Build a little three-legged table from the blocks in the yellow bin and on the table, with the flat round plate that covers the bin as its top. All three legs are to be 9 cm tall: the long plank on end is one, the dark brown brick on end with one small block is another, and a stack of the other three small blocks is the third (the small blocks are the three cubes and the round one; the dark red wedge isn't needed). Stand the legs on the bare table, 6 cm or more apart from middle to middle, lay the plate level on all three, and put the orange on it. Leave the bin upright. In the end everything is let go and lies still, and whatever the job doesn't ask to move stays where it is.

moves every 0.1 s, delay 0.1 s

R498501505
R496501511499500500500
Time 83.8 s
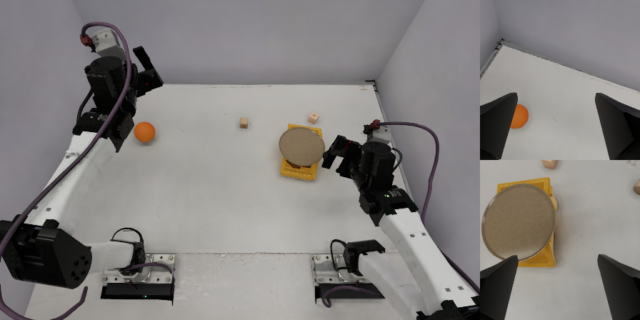C560 R578681355504550586596521483092 L434633394480519596595479524093

R489502524498500499463
R484498537499500499463
R483489541502500500473
R483484545505502500500
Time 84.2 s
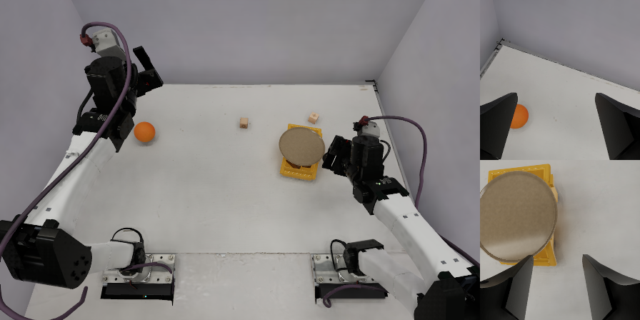C560 R574688360502560580597517484056 L434633394480519596595479524093

R483481546506503500500
R480483548505503499500
R478487548504502499500
R477489546504503499500
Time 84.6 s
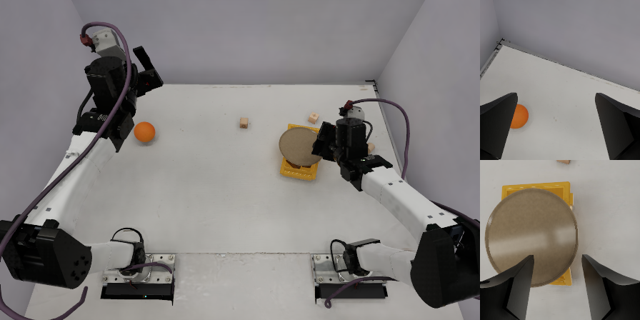C560 R569687370502561579597516485056 L434633394480519596595479524093

R476489544504503499500
R473489544503503498500
R472490543503503498500
R472491541502503498500
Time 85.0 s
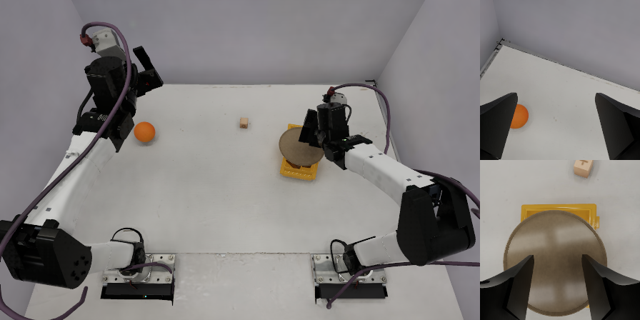C560 R560688382502562578598514486056 L434633394480519596595479524093

R471495537501503497500
R471498533500503496500
R470500532499503496500
R481499521499503497500
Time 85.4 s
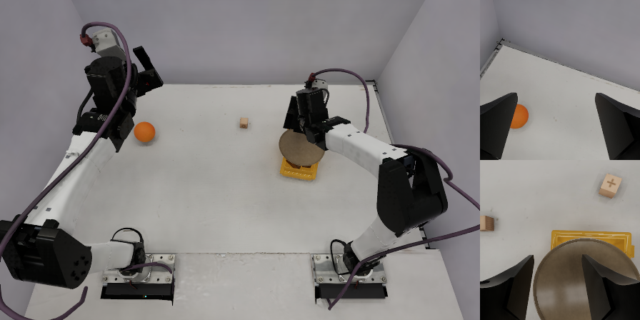C560 R549687394502562578598513487056 L434633394480519596595479524093

R480500520499504496500
R478500519499504496500
R469500526499503495500
R477501518499502496500
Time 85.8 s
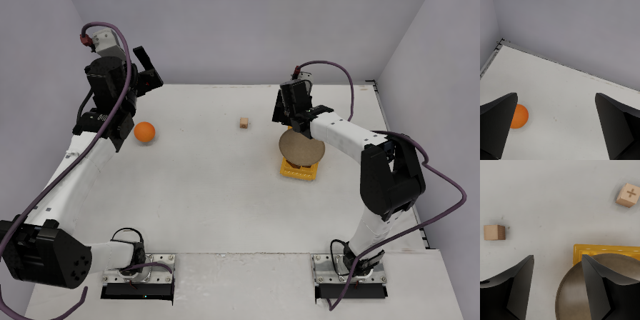C560 R541688401504563577599510487056 L434633394480519596595479524093

R479506515498503496500
R479508514498504495500
R473507521499504495500
R465513519499502495500
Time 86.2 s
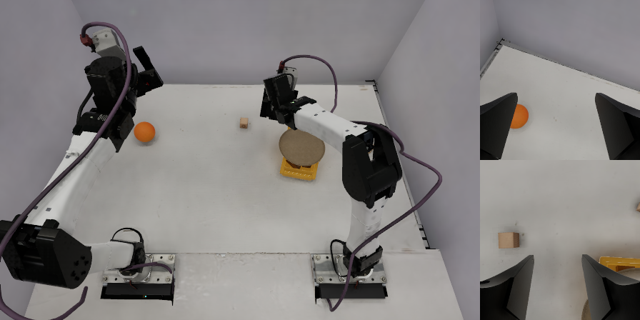C560 R532690407505565576599508487056 L434633394480519596595479524093

R466517515499502494500
R469518515499503494500
R481511511500503495500
R484509509500504495500
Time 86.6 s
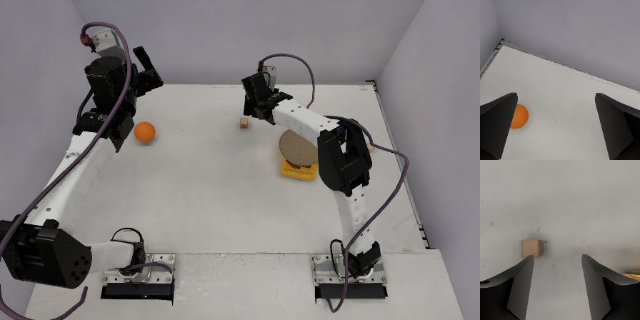C560 R519696413505566575599504489056 L434633394480519596595479524093

R488507507500504496500
R485505510501504496500
R486507507501503496500
R489509503500503495500
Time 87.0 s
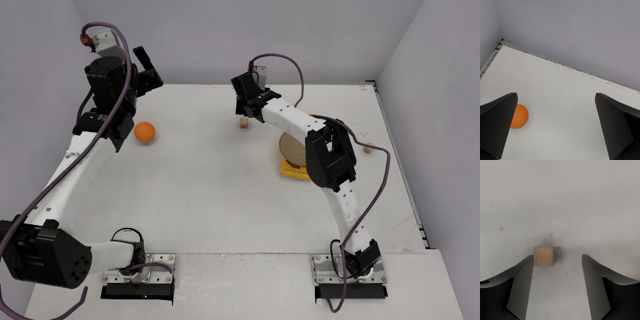C560 R513699416506566575599503489056 L434633394480519596595479524093

R492507502500503496500
R496502503500503497500
R498500503501503497500
R498500503501503497500
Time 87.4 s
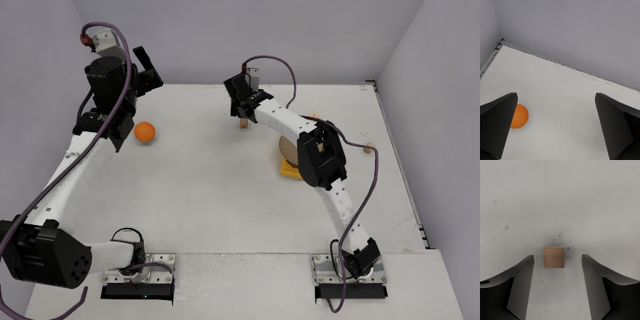C560 R510702417507567574599501490056 L434633394480519596595479524093

R496502503501503497500
R494503502501503497500
R495504501501503497500
R498502500501503497500
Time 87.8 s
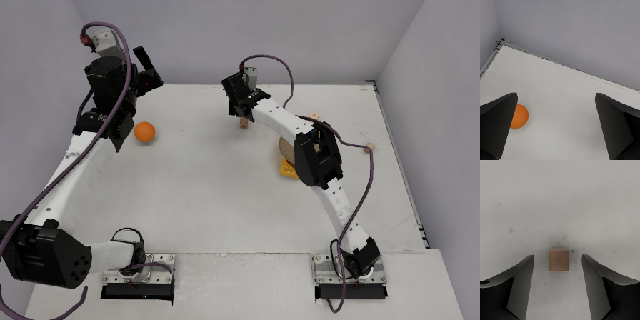C560 R507703418507567574599501490056 L434633394480519596595479524093

R501500500501503497500
R503497501501503497500
R503497501502503497500
R503498501502503498500
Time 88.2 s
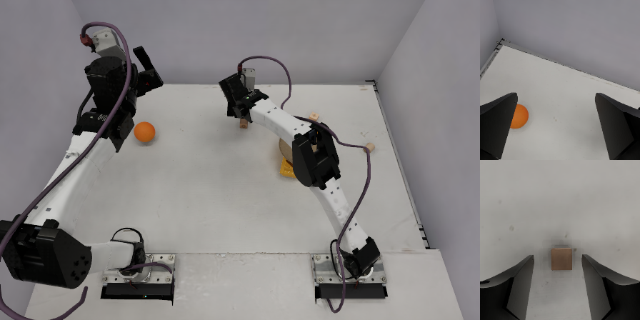C560 R507703418508567574599500490056 L434633394480519596595479524093

R503499501502503498500
R502499501501502498500
hold
hold
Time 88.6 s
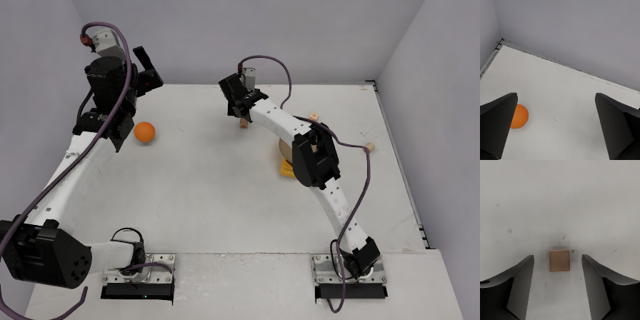C560 R508703418510566574599498488056 L434633394480519596595479524093

hold
hold
hold
hold
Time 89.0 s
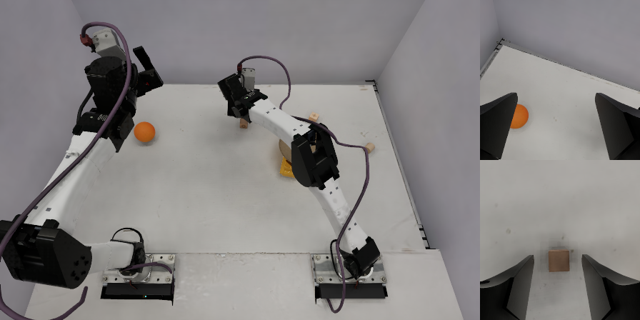C560 R508703418511566574599498487056 L434633394480519596595479524093

R498501502501500501500
R497502504502499502500
R497510504502499502500
R497516505503498502500
R499526503
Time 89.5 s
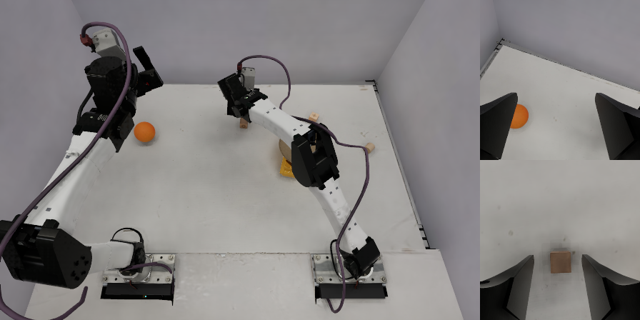C560 R507703419510565575599499487056 L434633394480519596595479524093

R500528502
R499520503
R499516504
R500515502500498501500
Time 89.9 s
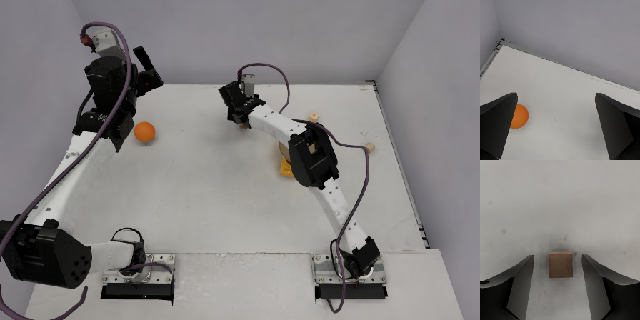C560 R507709418510565576599499487056 L434633394480519596595479524093

R501516501
R501517500
R502516500
R503516499498498499500
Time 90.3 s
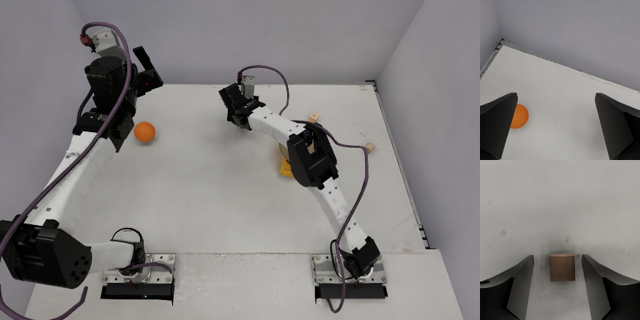C560 R507712419510564576599500487056 L434633394480519596595479524093

R503516498498498499500
R503516498498498499500
R503514498498498499500
R503512499
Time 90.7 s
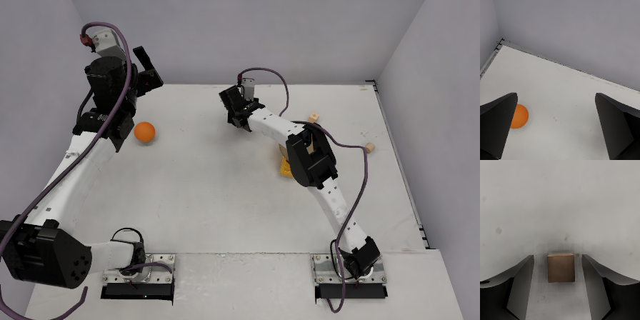C560 R507714418510565575599499487056 L434633394480519596595479524093

R502510499
R502509499
R502509499
R502509499
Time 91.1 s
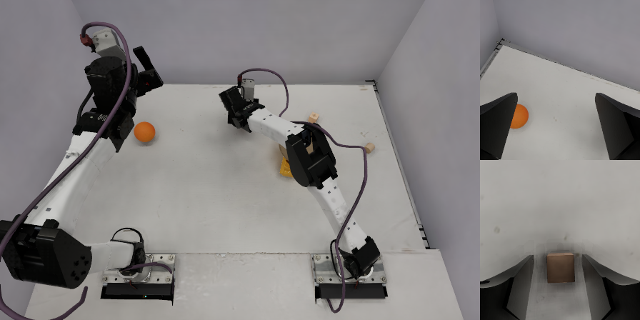C560 R507715418511565575599499487056 L434633394480519596595479524093

R502507499
R500504500
R499502500
hold
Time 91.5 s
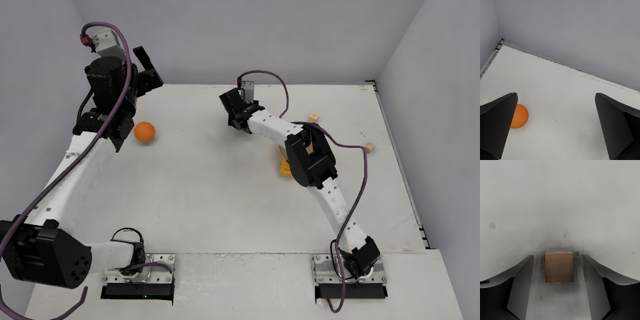C560 R508717417510566575599498489056 L434633394480519596595479524093

hold
hold
hold
hold
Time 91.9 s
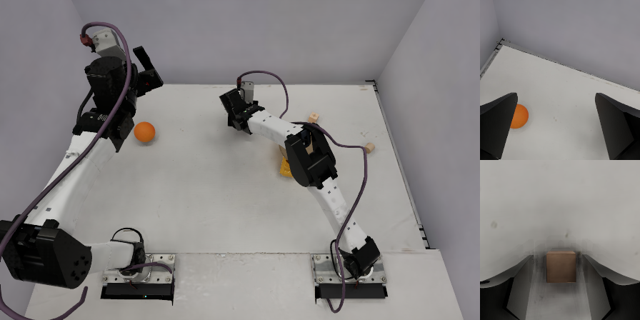C560 R507717417509566575599498490056 L434633394480519596595479524093

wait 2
R500499500500500500462
R500499500500500500462
R500499500500500500473
R500499500500500500488
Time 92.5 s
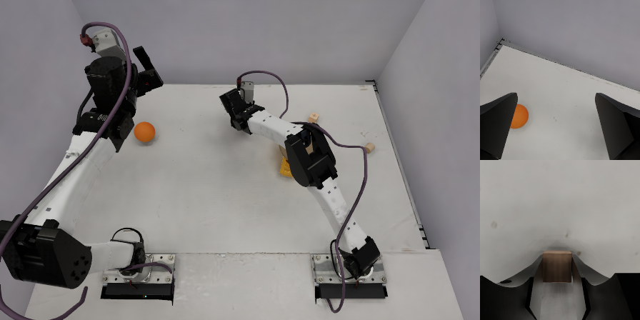C560 R507717417509566575599498490030 L434633394480519596595479524093

R500498500500500500488
R500499500500500500488
R500495500
R500491500
R502480497
R504469493500499500490
R510463481500496500490
R516457470501493500490
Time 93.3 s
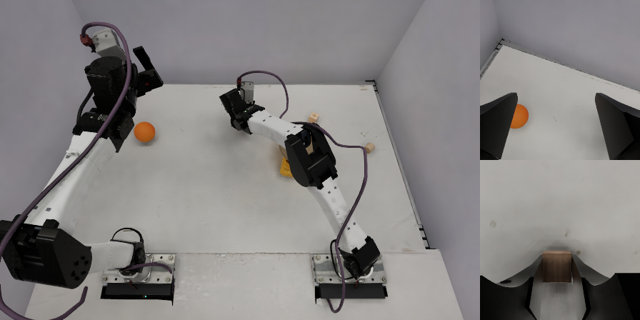C560 R508717416509567574599497490030 L434633394480519596595479524093

R513457475502494501490
R506461483506494504490
R501471490508494506490
R502483489505495504490
